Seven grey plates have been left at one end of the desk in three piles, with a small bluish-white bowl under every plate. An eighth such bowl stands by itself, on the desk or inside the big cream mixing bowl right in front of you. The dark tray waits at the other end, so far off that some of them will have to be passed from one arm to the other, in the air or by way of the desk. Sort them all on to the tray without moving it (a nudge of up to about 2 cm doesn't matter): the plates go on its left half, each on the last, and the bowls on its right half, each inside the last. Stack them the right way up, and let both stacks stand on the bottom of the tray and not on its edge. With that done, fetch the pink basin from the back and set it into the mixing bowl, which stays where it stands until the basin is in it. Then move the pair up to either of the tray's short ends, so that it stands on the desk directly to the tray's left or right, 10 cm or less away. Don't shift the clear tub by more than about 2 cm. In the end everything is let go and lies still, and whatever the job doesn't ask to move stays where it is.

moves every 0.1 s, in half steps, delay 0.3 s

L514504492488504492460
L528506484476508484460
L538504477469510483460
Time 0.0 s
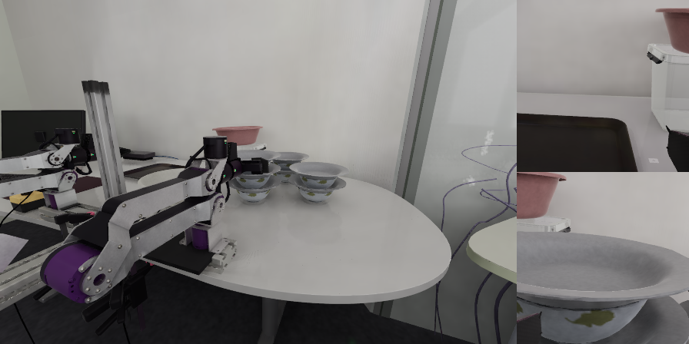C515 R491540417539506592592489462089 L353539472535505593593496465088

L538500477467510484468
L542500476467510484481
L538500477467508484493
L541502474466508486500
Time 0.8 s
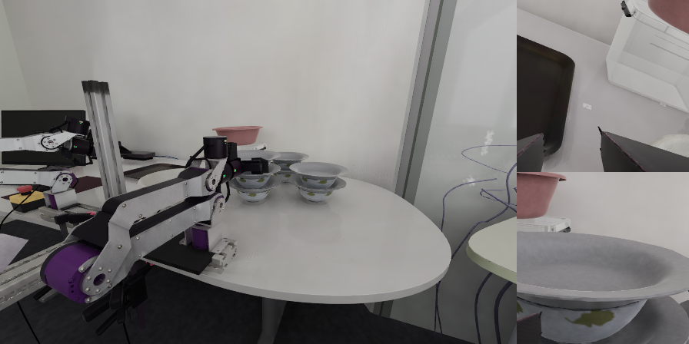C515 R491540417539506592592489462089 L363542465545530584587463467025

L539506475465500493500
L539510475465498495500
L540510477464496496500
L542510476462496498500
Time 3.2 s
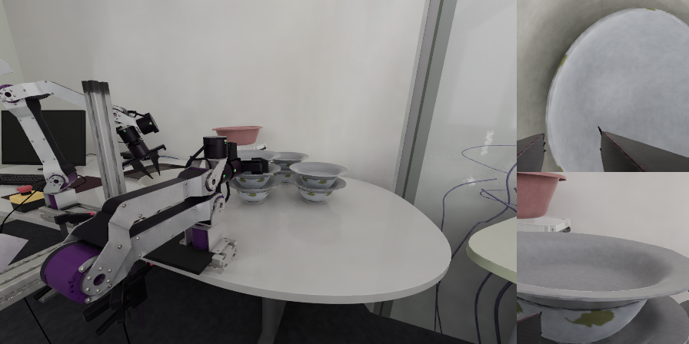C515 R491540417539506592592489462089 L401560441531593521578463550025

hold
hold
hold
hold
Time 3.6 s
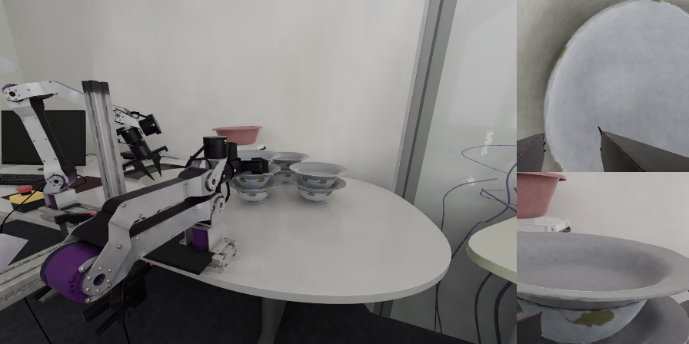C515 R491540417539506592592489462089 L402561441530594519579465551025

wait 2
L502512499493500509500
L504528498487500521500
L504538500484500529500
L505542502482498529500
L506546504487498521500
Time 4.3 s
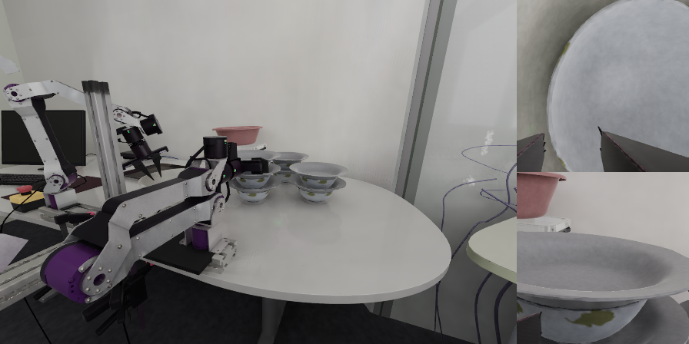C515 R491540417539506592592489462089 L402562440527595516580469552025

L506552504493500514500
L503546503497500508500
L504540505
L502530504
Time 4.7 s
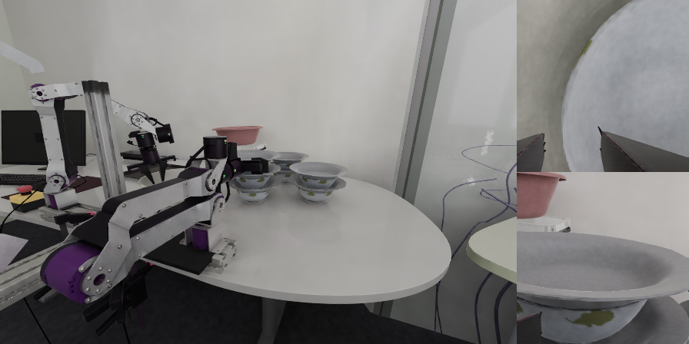C515 R491540417539506592592489462089 L403569440511599507583487555025

L499524503
L499514503500500500475
L501508502500500500475
L501504502500500500489
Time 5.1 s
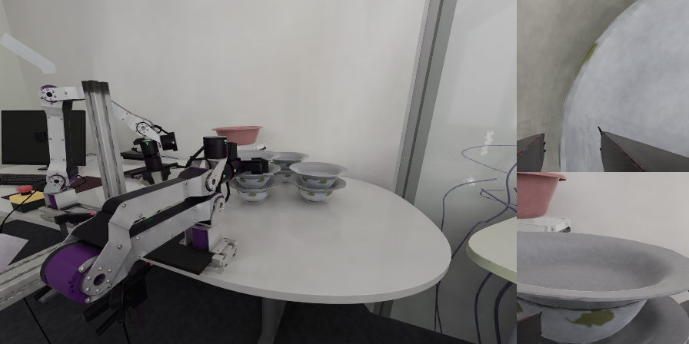C515 R491540417539506592592489462089 L404575440509599506583489555025

L499504503500500500492
L501504502500500500492
L501504502500500500492
L501492502503500497492
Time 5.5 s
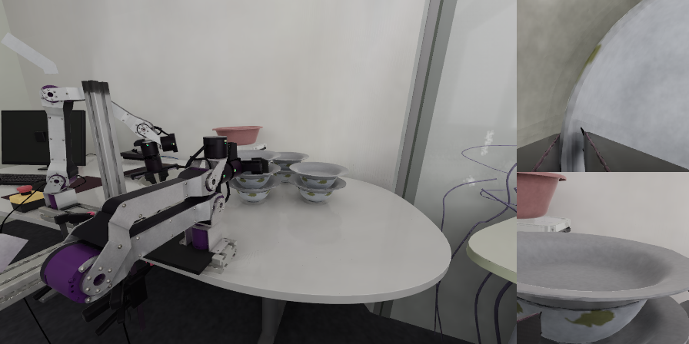C515 R491540417539506592592489462089 L404576440509599506583489555009

L501480502505500491492
L501456502509500485492
L497440499512502482493
L497432499514502481495
L497430499514500481500
L504424500516500476500
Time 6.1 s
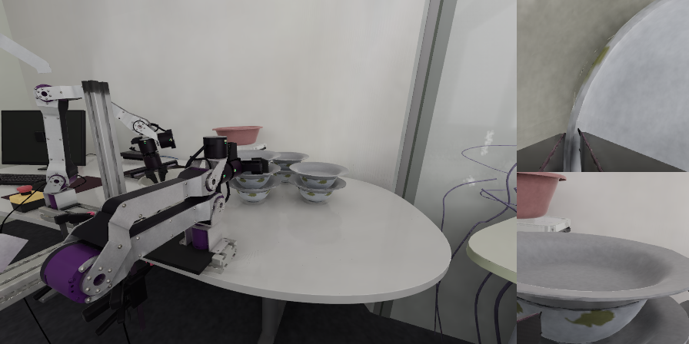C515 R491540417539506592592489462089 L405572441515598509582482555005

L507420501517500473500
L504444500512500482497
L503468501507500491497
L503486501
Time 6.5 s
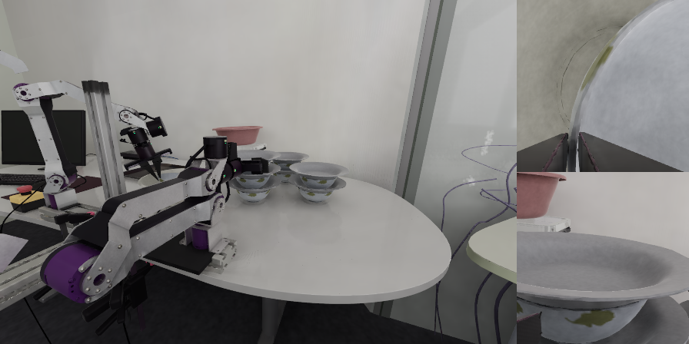C515 R491540417539506592592489462089 L403563441523596516580472553004

L503488501
L504488500
L504488500
L504490500
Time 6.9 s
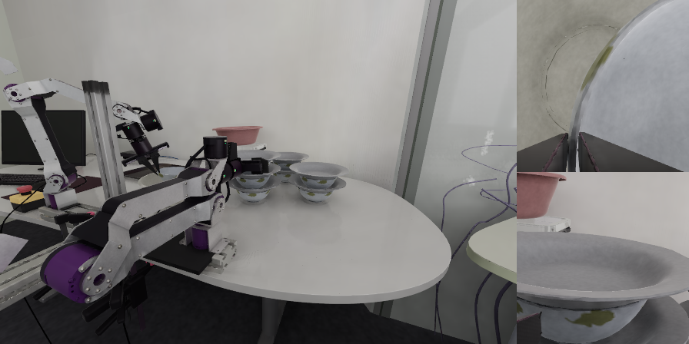C515 R491540417539506592592489462089 L403557440529594519578465552004

L503492503
L503494501
L503496501
hold
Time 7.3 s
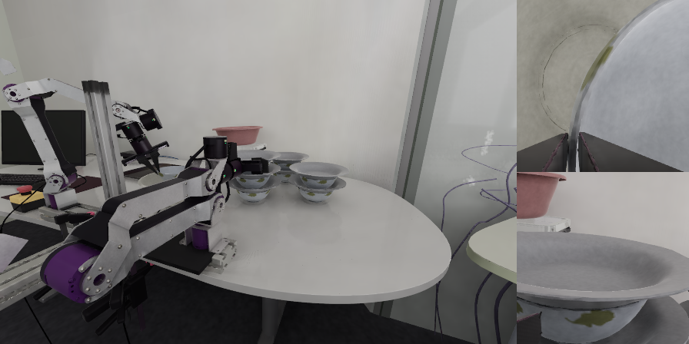C515 R491540417539506592592489462089 L404557440530593520578464551004

hold
hold
hold
R508496499502506514500 L491480519501498497497
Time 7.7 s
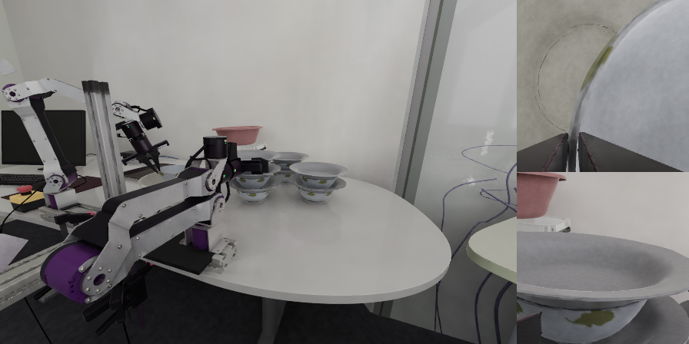C515 R491540417539506592592489462089 L404556441531593521578463551004

R514490496505510528500 L482460536502494495497
R516484497505514533500 L477452553505490491497
R516484497502516532500 L475454560504488490497
R513486499502514532500 L472464562505488491497
R513486499503514533500 L471468564506488493497
R515484500503514533500 L469472565503486492497
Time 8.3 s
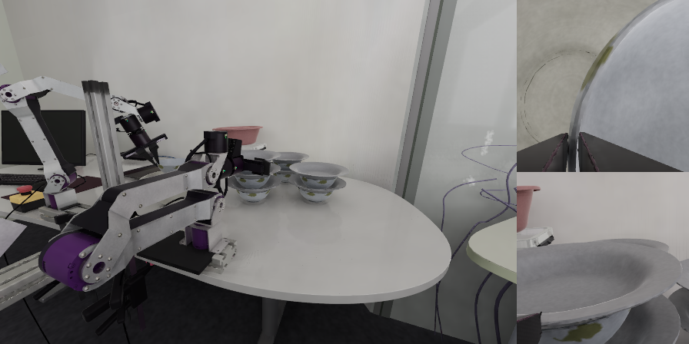C515 R494538416544508589589505455089 L402550446532592523575460553004

R513484501504516531500 L470476567503486492497
R516486497506518530500 L469486570504486494497
R513488499506514530500 L469492571504486494497
R516488497508516529500 L472504573503486497497
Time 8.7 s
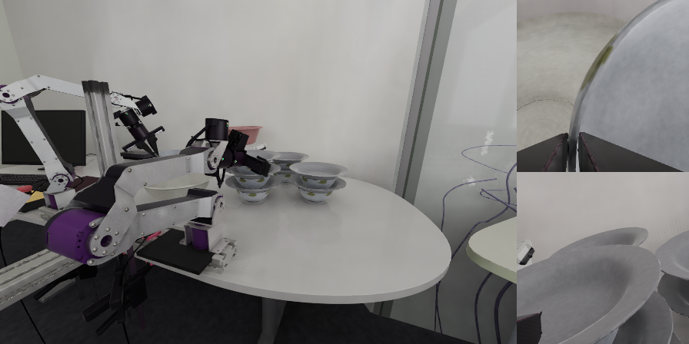C515 R497535416550516585581527447089 L396544458535589529569455557004

R518486497509520531500 L472512573501486497497
R520490496511520530500 L473522570499486498497
R518490497510518528500 L472526568497486499497
R520494491512518528500 L474530567497488499497
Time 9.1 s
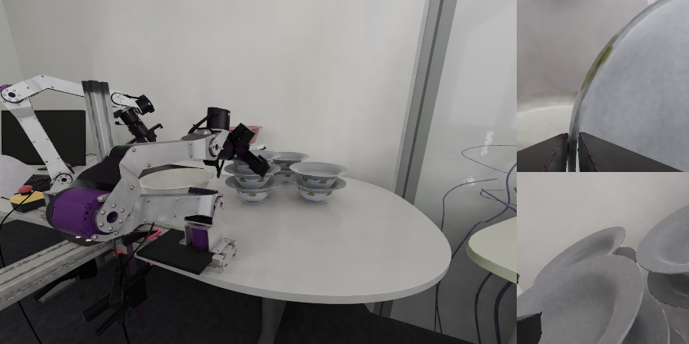C515 R500532416555523580566547441089 L390543471534587535562451561004

R522494491513518527500 L475530569498488501497
R522496491515518526500 L474532567500488500497
R522498491516518528500 L474532567499488498497
R521500489516518528500 L473534565497488499497
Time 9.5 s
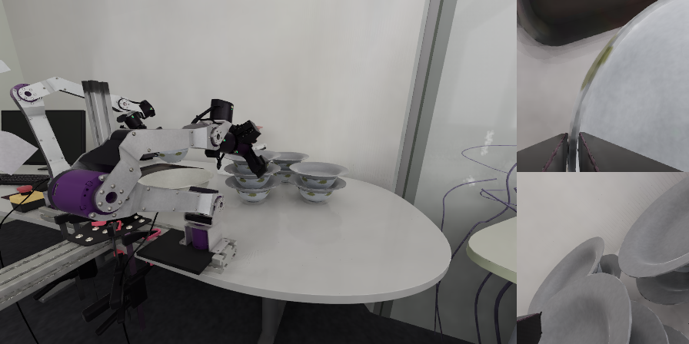C515 R504530414561529574543567439089 L384547485531588537556452567004

R523502488517518525500 L474534567498488501497
R523502488519516525500 L476536567497488499497
R522504486519516525500 L475538565499488498497
R524504485519518525500 L474544563499490498497
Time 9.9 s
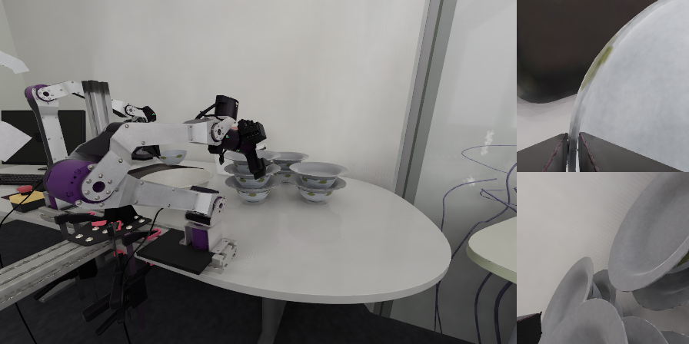C515 R507529413563531571524579444089 L380552495528588539551452572004

R524504485522518526500 L475548558498490501497
R516502491513510514500 L485534537498494501497
R516500491511510511500 L489534526500496500497
R515502494515510515500 L491536525501496497497
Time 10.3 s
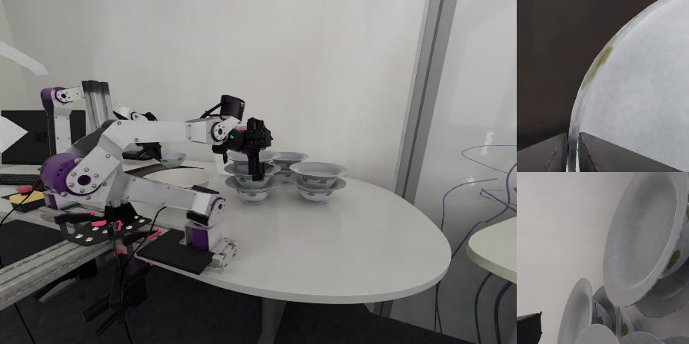C515 R512531410565534568500590456089 L375560509524588541544453576004

R516502491513510514500 L487540527
R510502494508506508500 L488532514
R509502496508506508500 L495528504
R507500497508506508500 L501524502
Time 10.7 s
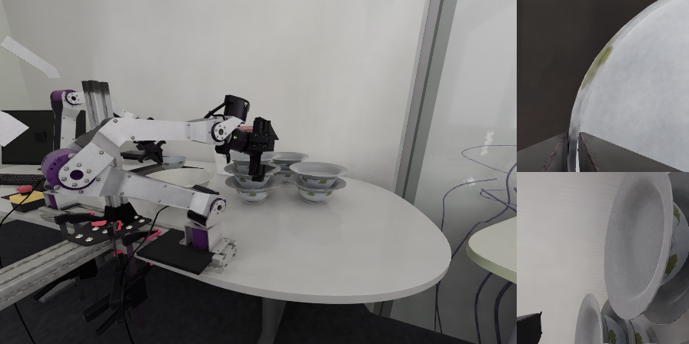C515 R514531408567534567488593465089 L373566514523588542541452577004

R507502497506506508500 L500526500
R506500498505504507500 L500524500
R506500498505504507500 L500520500
R506498498505504507500 L500518500
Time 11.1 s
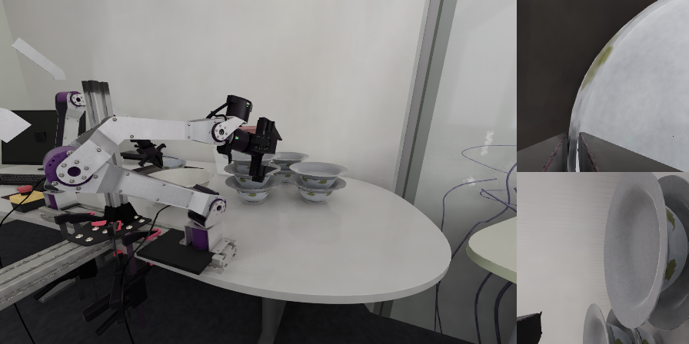C515 R516531407568534565481594471089 L372571516522588542541453578004

R506500498504504505500 L500518500
R506500498504504505500 L498518501500500500497
R504500498 L500514500500500500523
L500508500499500498523
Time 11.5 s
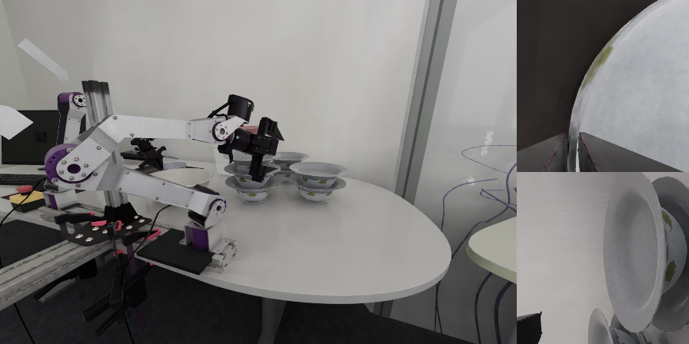C515 R517531407568535565477594474089 L372574516522588542541453578004

L499506498497500499516
L498508494
L497510493
L497512493
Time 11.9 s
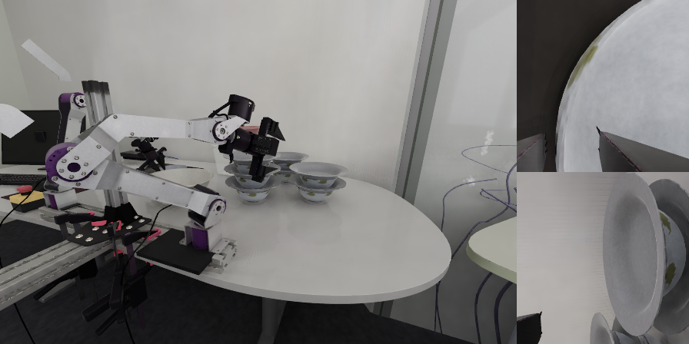C515 R517531407568535564475594476089 L372575516522587543541451577024

L497510493
L498508494
L496506495
L497506497
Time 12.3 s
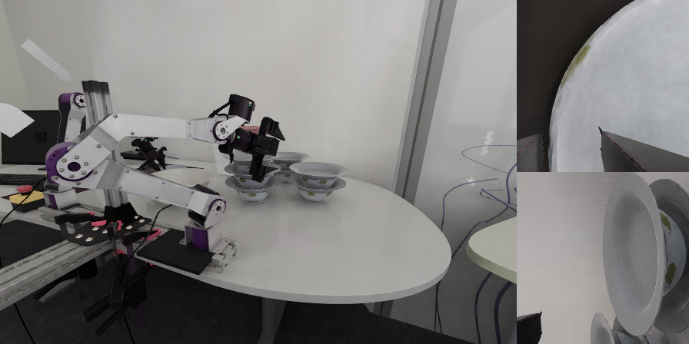C515 R517531407568535564475594476089 L372574517523587543540451577025

L499504498
hold
hold
hold
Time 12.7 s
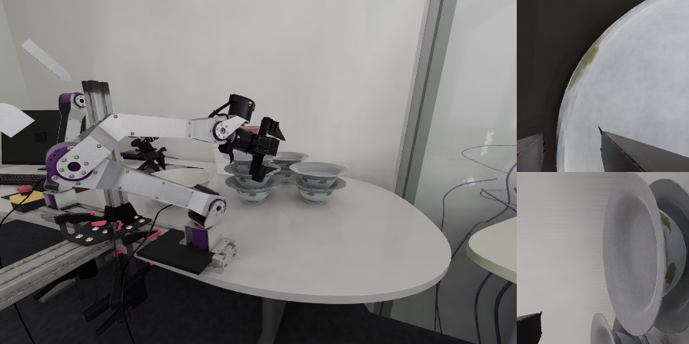C515 R517531407568535564475594476089 L372575516523588543540452578025

hold
L495474487
L487450475
L502434469506506498500
L518432466513510495500
L537446458513516495500
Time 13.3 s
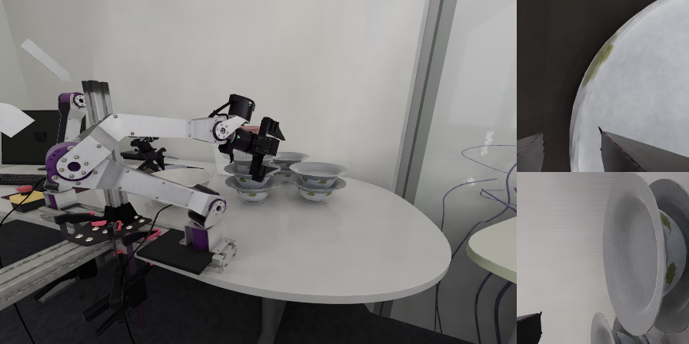C515 R517531407568535564475594476089 L371574514522589540541454579025

L550458453513520495500
L557462454514522492500
L558464456514522492500
L558464458513520490514
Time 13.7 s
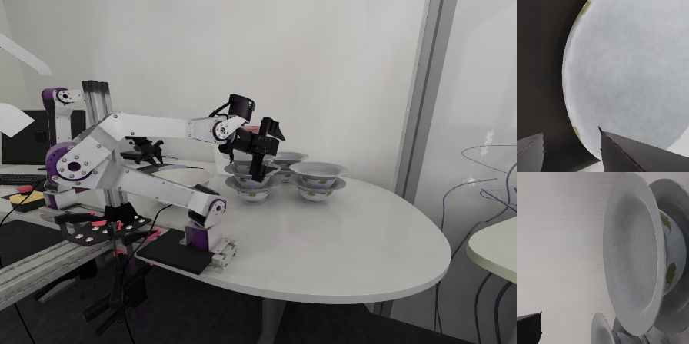C515 R517531407568535564475594476089 L375564507527586543544449574025

L561466459515520489514
L561468459515522489508
L560470457513522490500
L560470457512520488500
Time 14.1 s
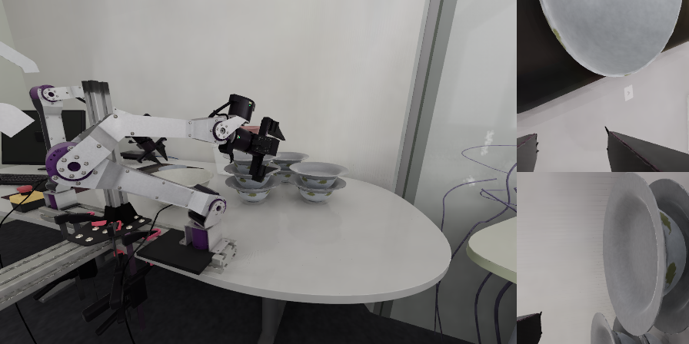C515 R517531407568535564475594476089 L385559499537581545551442563035

L562470457512522488500
L562470457512522488500
L562470457512522486500
L562470457510522487500
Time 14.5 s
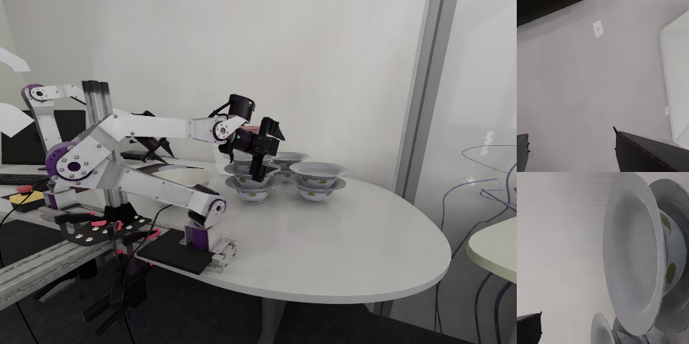C515 R517531407568535564475594476089 L395555492547576545554435553039

L560470457510520487500
L563470458510520487500
L562470457510520487500
L562470457509520485500
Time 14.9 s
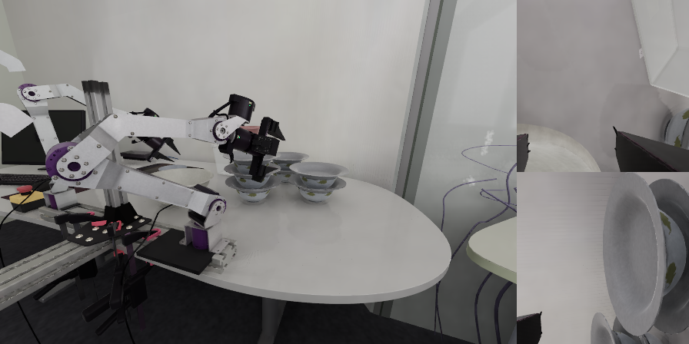C515 R517531407568535564475594476089 L407549483560568542556427539039

L562468457507522486500
L561468459507520486500
L562466461506520484500
L563468458506520484500
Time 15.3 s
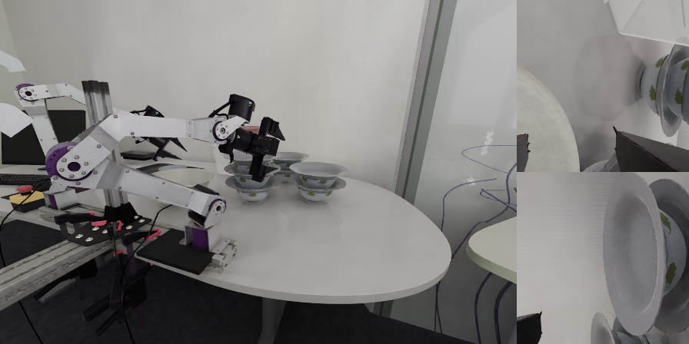C515 R517531407568535564475594476089 L417545476569562537554421529039

L563470458507520486500
L565470458505520487500
L565470459505520485500
L565472459505520485500
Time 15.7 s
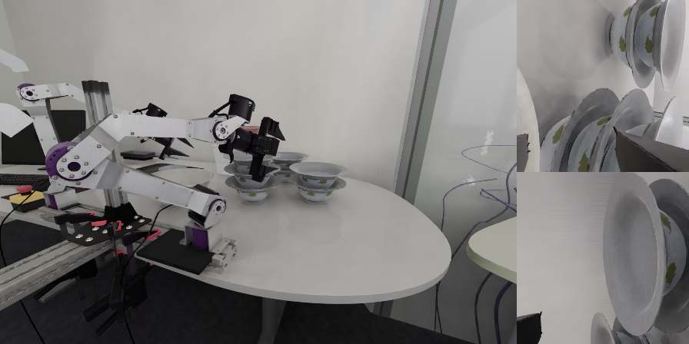C515 R517531407568535564475594476089 L430540467580553529550415518039

L564474460505520485500
L541482474502512490500
L536484478503510492500
L538482477502510490500
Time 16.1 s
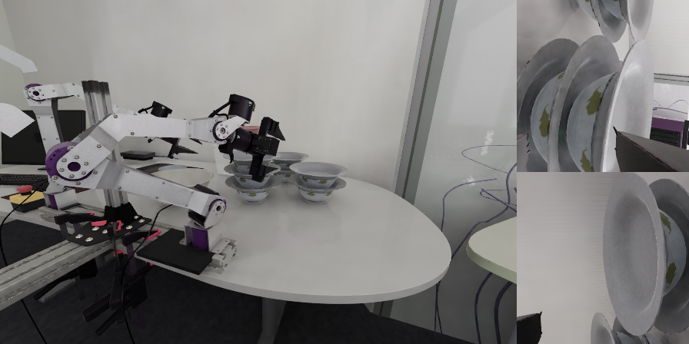C515 R517531407568535564475594476089 L440535460587546520545411510039

L541482474502512490500
L528488484501508493500
L525492487500506496500
L526492489502504495500
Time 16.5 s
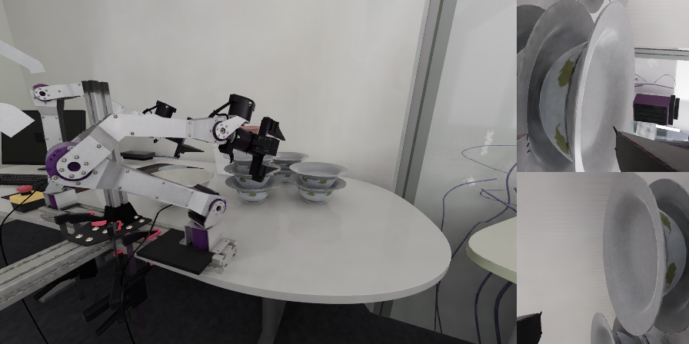C515 R517531407568535564475594476089 L448532455591540513540408505039

L525490487501506493500
L521492489500504494500
L518492492500504496500
L518492492
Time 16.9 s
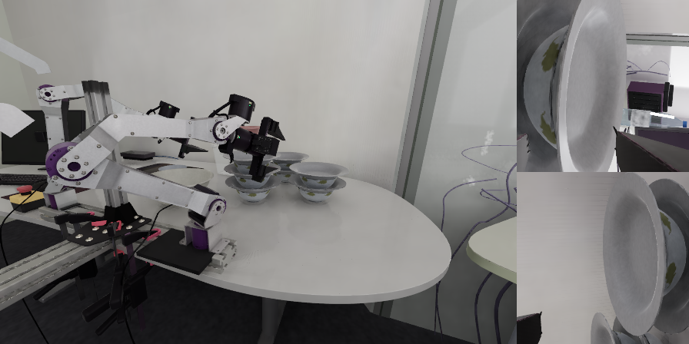C515 R517531407568535564475594476089 L452532453592538509538408503039

L518492492502504495500
L518492492502504495500
L513494495
L507492497
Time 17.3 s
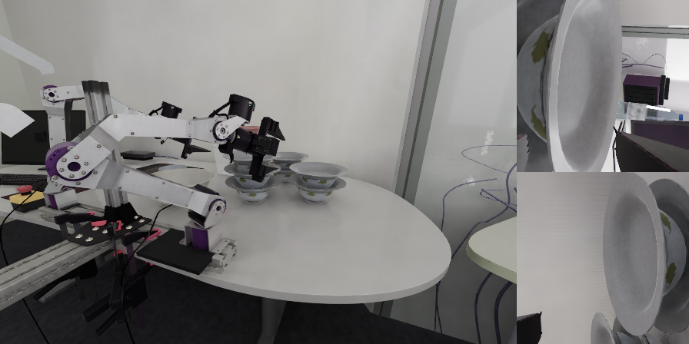C515 R517531407568535564475594476089 L455532451593537507537407503039

L505492496
L503490497
L504492498
L504492498
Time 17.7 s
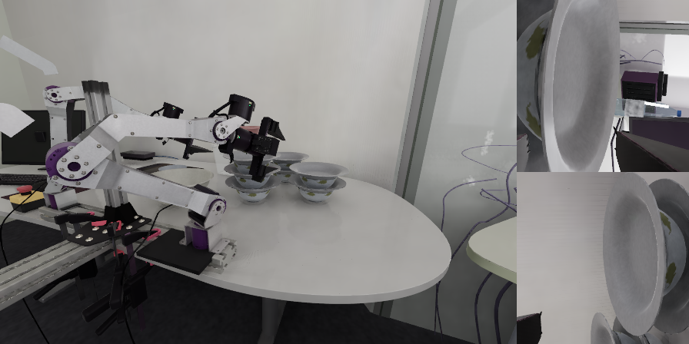C515 R517531407568535564475594476089 L457532451593536506536407502039

L504492498
L501496497
hold
hold
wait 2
